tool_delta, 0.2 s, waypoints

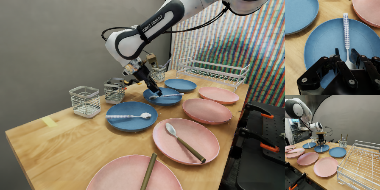R 96 282 655, 69 72 2, 3 1 -100, 30. Camera 319, 1 42 91, 100 -3 0

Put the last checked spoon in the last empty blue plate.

R507494480499500500500
